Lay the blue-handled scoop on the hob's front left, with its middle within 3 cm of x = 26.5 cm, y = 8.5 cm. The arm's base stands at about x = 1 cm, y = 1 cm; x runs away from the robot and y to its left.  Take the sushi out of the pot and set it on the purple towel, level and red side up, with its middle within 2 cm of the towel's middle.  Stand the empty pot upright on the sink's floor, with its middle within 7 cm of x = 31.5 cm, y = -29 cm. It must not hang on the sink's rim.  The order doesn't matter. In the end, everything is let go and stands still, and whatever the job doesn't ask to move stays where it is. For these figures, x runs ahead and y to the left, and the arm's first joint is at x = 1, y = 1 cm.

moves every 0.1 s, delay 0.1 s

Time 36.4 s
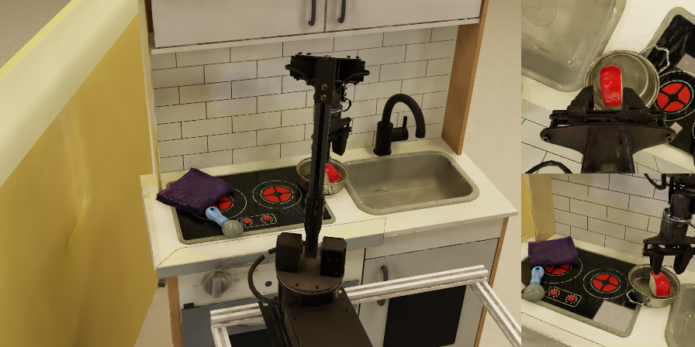C533 R538684542499600509423505436035

R500504499
R500504499
R500504499
R500503499
R500502499
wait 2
R496513499499498500507
R492524500500495500507
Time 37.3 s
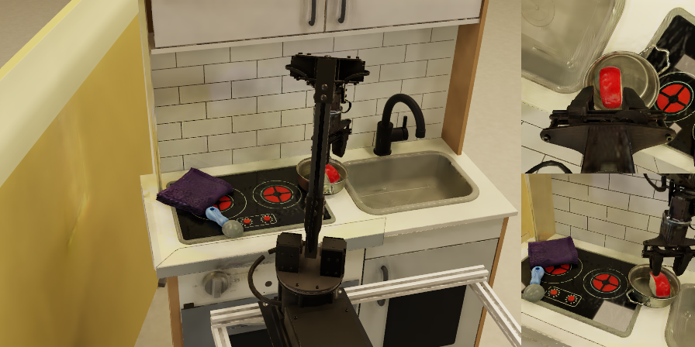C533 R538685542499600508423504436038

R495526500500497500500
R497523498
R498514499
R499509498
R500505499500500500495
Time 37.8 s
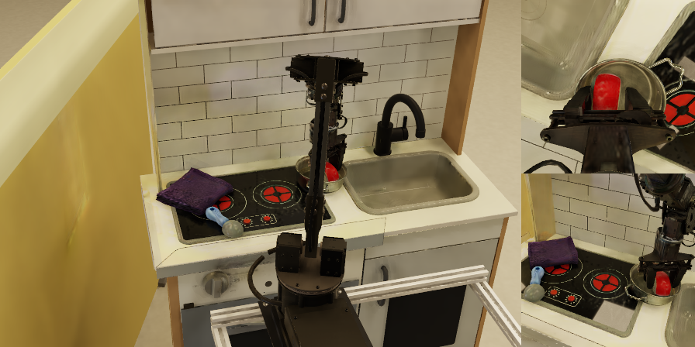C533 R536694543498600508425504433041

R500502499500500500495
R501501499500500500495
R500501499500500500495
R500501499500500500495
R501500500500500500495
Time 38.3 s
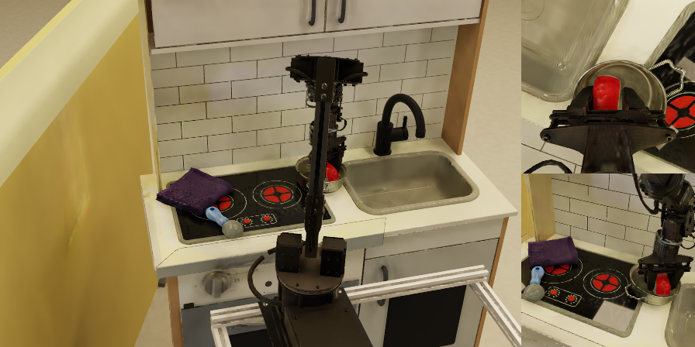C533 R536694542498600508425504433034

R501500500500500500495
R500500500500500500495
R500500500500500500495
R500500500500500500495
R500500500500500500495
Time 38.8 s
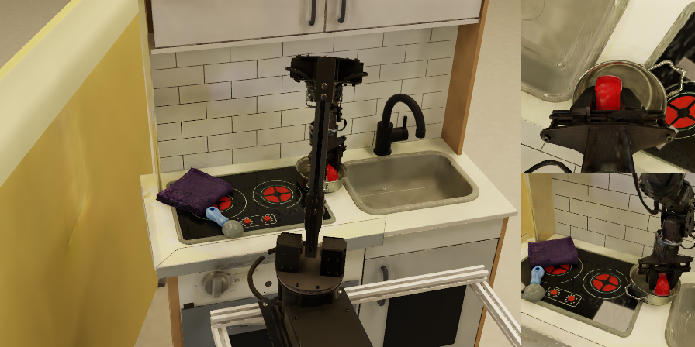C533 R536694542498600508426504433029

R500500500500500500495
R500489501500500500508
R500478502501500500500
R500467502
R500460502
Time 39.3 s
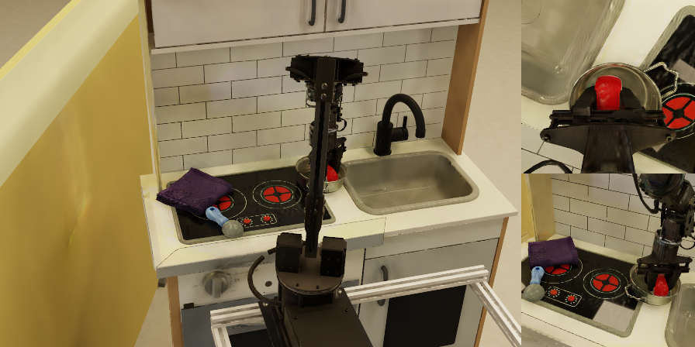C533 R536693540498600504425501433028

R500470504
R501485505503500500500
R500494503
R500495502
R500495502
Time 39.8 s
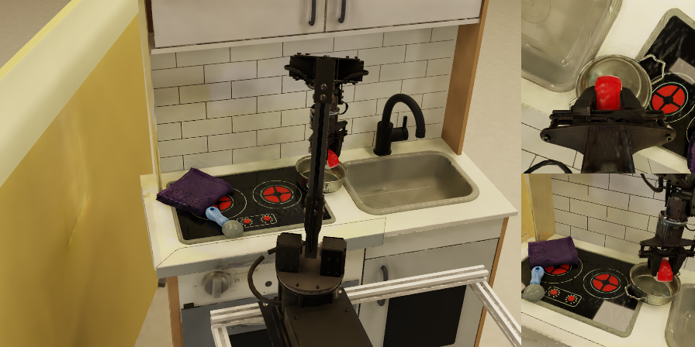C533 R536685541498600506425502433028

R500495502
R500496501
R500497501
hold
hold
hold
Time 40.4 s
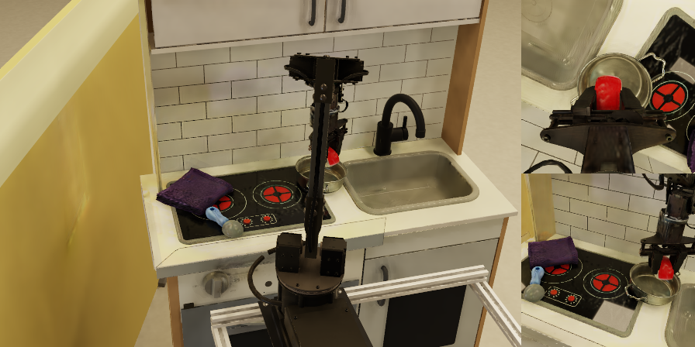C533 R536684541498600506425503433028

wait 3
R486498495
R472495490499501499500
R473495491
R469498492
R466500492
R465500492500498499500
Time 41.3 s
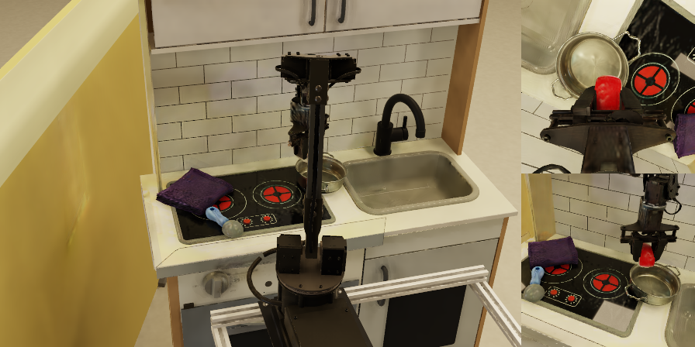C533 R524681540498600508424503435028

R462502491
R461503491
R462504491
R462504493
R462506492
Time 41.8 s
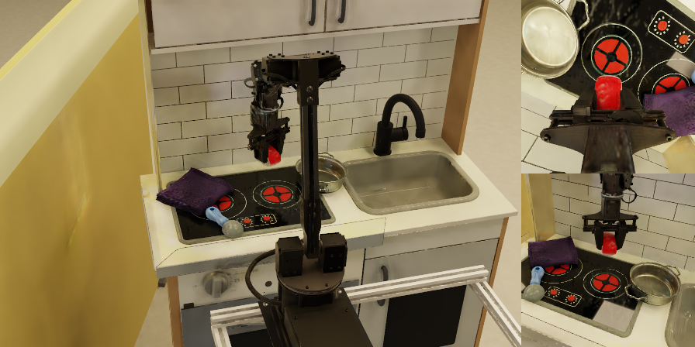C533 R505681536497600507424503435028

R462506493
R461506492
R461506491
R462507491
R464512492
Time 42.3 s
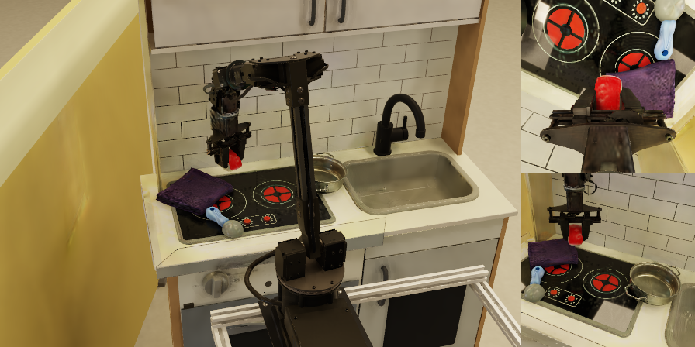C533 R489681532497600508424503434028

R465516493
R469517494
R482523495
R493529495
R499523496
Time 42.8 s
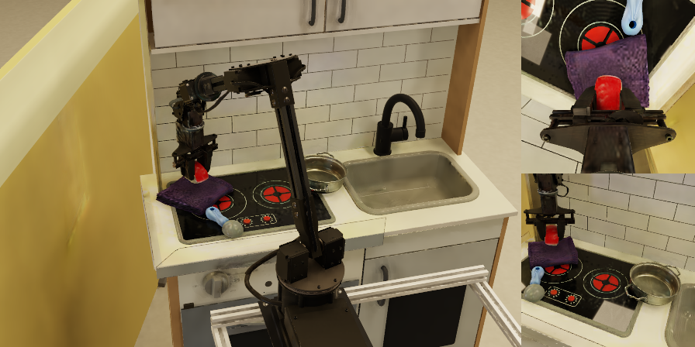C533 R475688531495599510426503433028

R502514497
R501508498499501499514
R501506498499501499510
R502506498499501498505
R502506498
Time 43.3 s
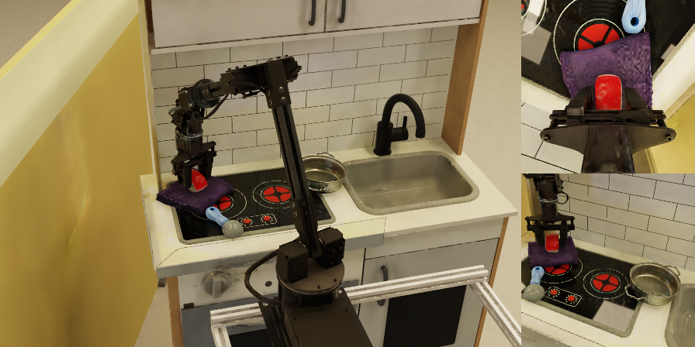C533 R475690531496599509425503434038

R501505499
R500504498
R500491500500500500500
R499480502
R499472502
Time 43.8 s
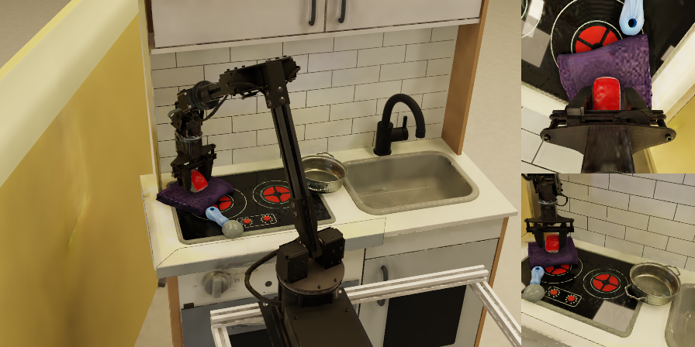C533 R475691530497600506425502434038

R499468501
R499475503503499502500
R499488503503499502500
R500496502
R500497501
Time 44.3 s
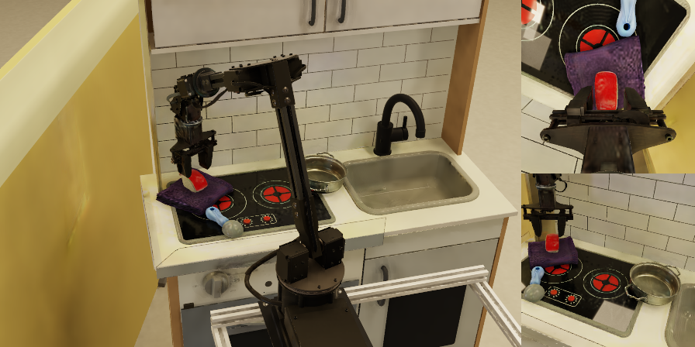C533 R475684529498600506425502434038

R500497501
R500497501
R501498501
R500498501
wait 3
R507500503500502500500
R524501511500508500500
R545502519500515500500
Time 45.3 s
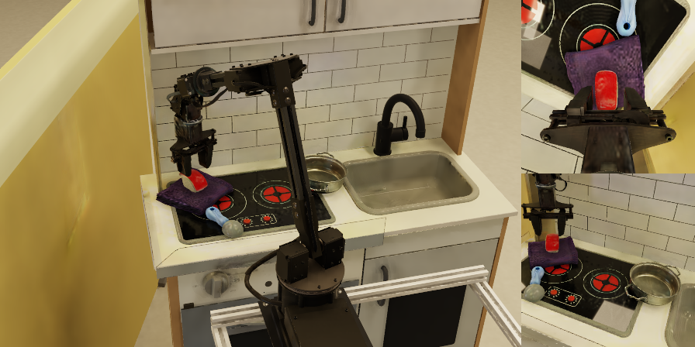C533 R476683530497600507424502435038

R567502524500522500500
R581503521500525500500
R585504515500526500500
R581503508500525500500
R565503501500520500500
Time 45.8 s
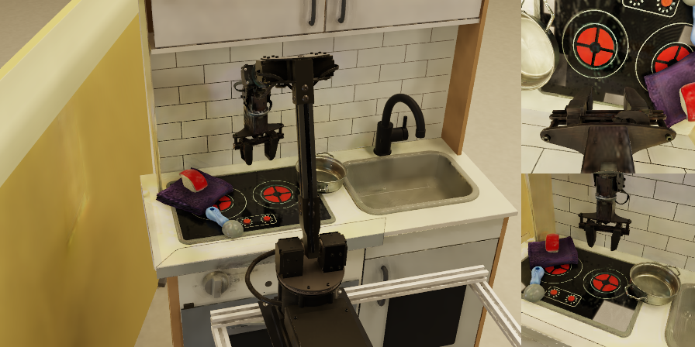C533 R512684538500600508405503468038

R543502498500513500500
R520501498500506500500
R507500499
hold
hold
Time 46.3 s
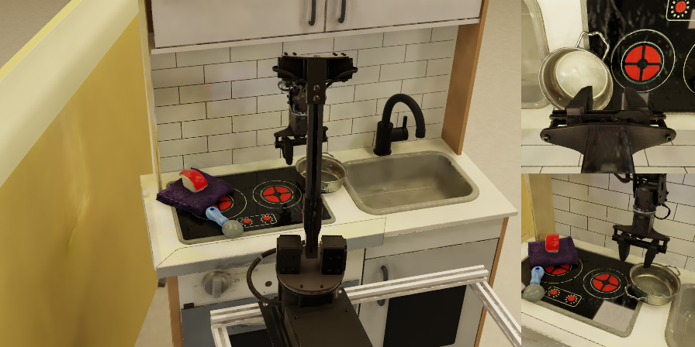C533 R523684538501600508402503480038

hold
R499512499499500500492
R498524499499500500492
R497525498498500500495
R498522497
R498516498
R497510498
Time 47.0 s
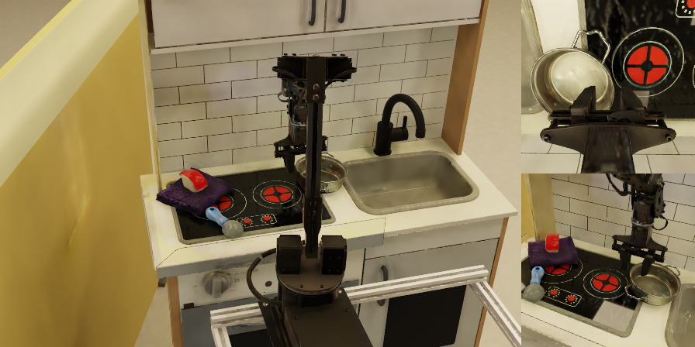C533 R523690539501600510402503480031

R498507498499500500469
R499505498499500500469
R499504498499500500483
R499504499499501500494
R499505498498500500495
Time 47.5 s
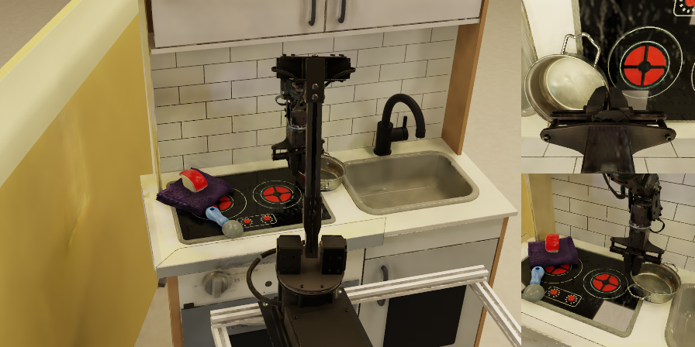C533 R522691539500599510402502480006

R500503499499500500495
R500485500
R499467501
R499472502
R500485505504500500495
R500491505504500500495
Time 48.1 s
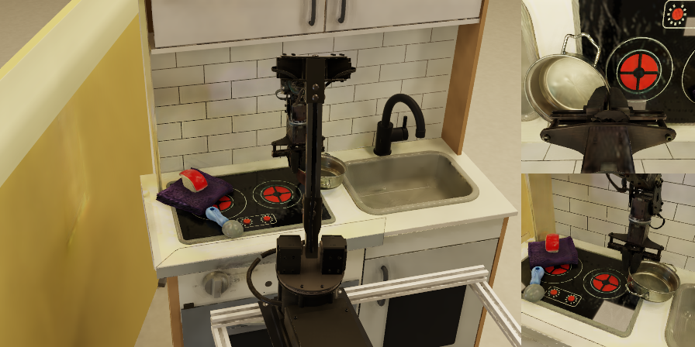C533 R522688536500600504402501480006

R500492503
R500493503
R500493503
R500494503
R500496502
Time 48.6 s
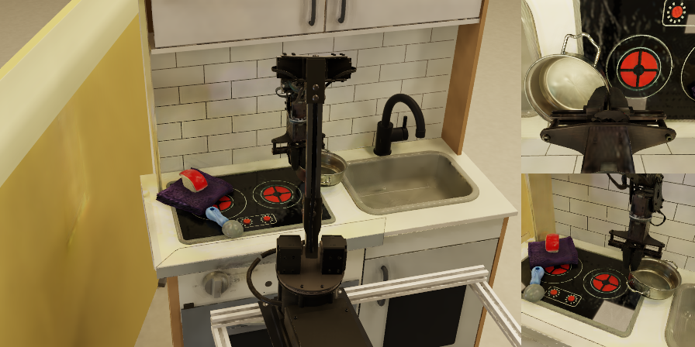C533 R522687536500600505402501480006

R500498502
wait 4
R515501501500503500495
R530502503499507501495
R534503504499508501495
R540504504499509500495
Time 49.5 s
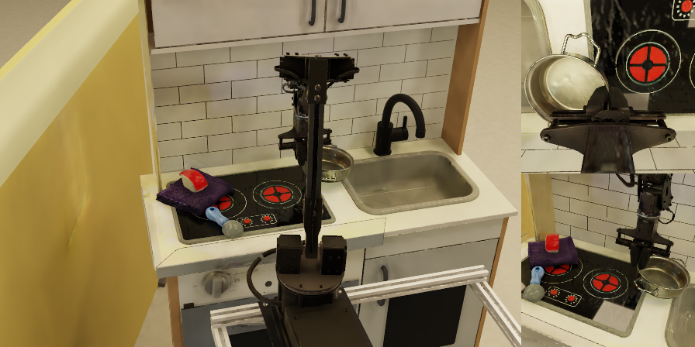C533 R527685539501600508401502484006

R539504503498509500495
R540504503498509500495
R527505501499506500495
R527506500499507500495
R532506502498507500495
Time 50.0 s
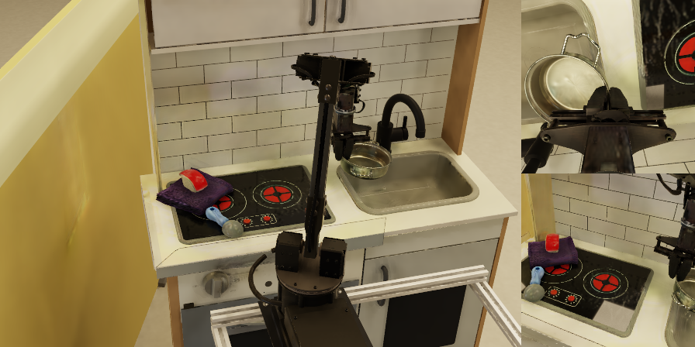C533 R544684541502600509400503498006

R538507504498508501495
R528507501498506501495
R525516499499507500495
R526523501499508500495
R530527503499510500495
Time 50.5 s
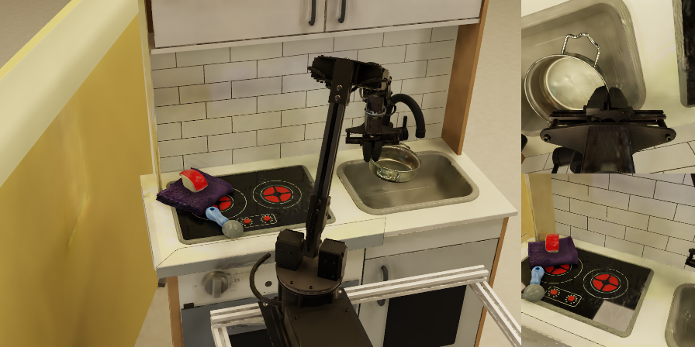C533 R557687542503600508400502509006

R519535500499507501495
R510540496498505501495
R502542494497502501495
R499540494497501501495
R498536495
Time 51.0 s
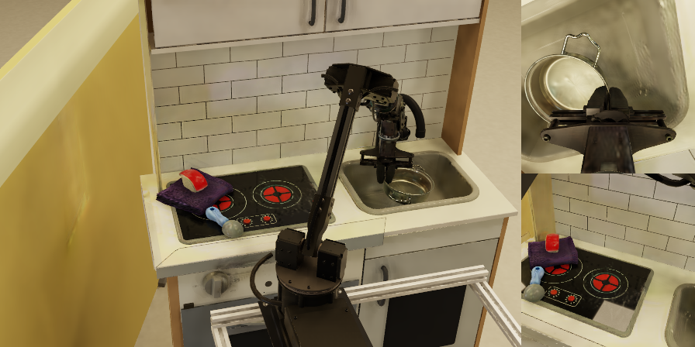C533 R565701544505599510401503516006

R499525495
R498516495
R499508497498501501517
R499508497498501501517
R498508495498500501513
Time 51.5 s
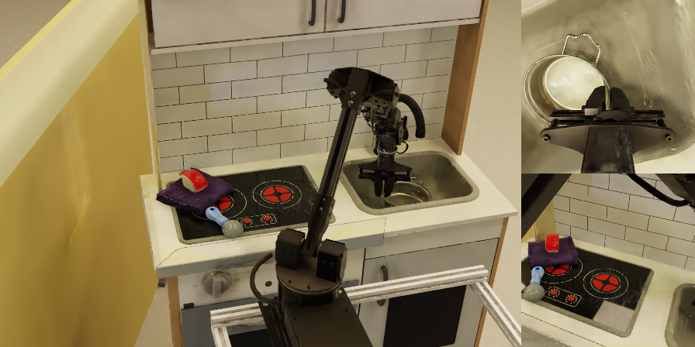C533 R564708544504600509401503516015

R498507495
R498506496
R499505497
R499505498
R499489499
R500472501
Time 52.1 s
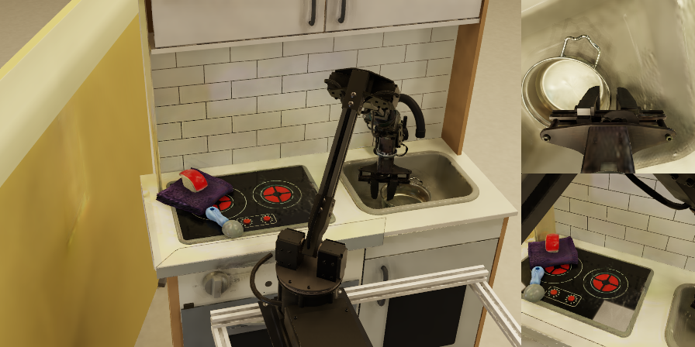C533 R564709543504600508401502516022

R497458499
R494451497
R489450491502499499528
R485453484501499499528
R489470489501499500516
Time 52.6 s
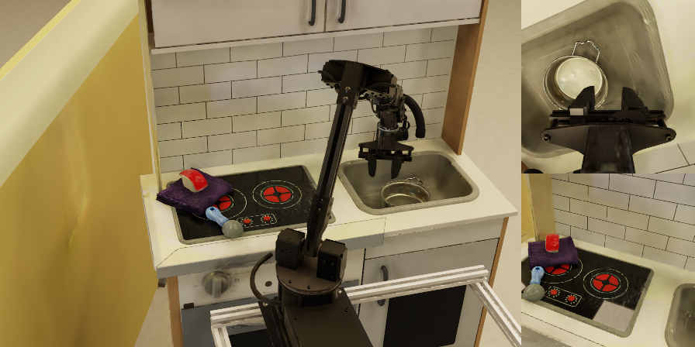C533 R561690539503600506401502517047

R495486498
R498497499
R498499498
R498499498
R498499499
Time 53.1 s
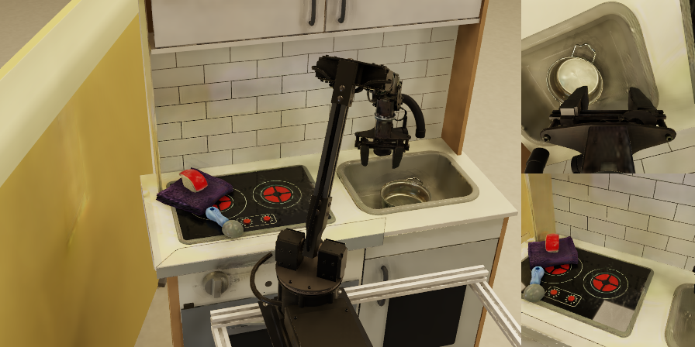C533 R560687538504600508401502517049

R499498500
R499498500
hold
hold
hold
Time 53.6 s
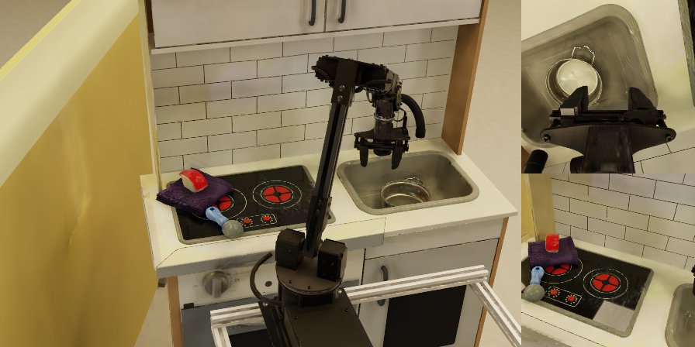C533 R560687538503600507401502516049

hold
hold
hold
hold
hold
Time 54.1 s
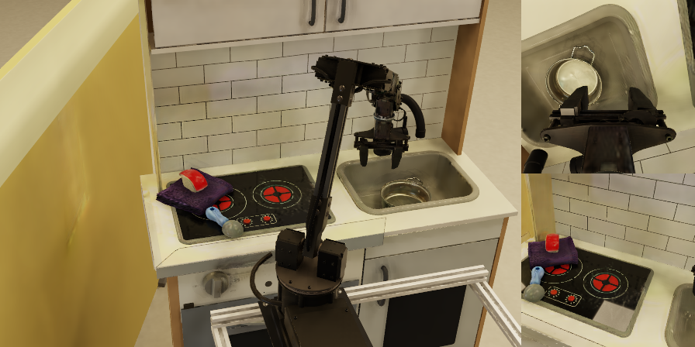C533 R560686538503600507401502516049

hold
hold
hold
hold
hold
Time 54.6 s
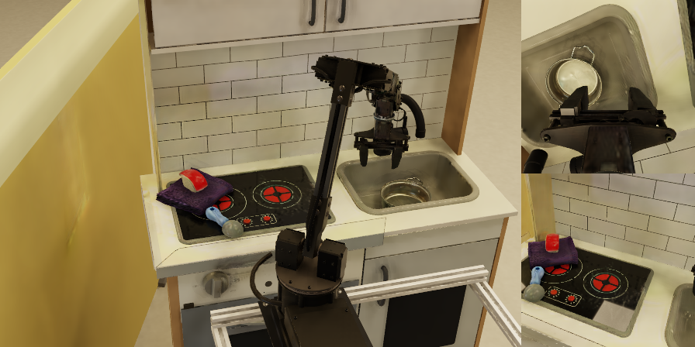C533 R560686538503600507401502516049

done
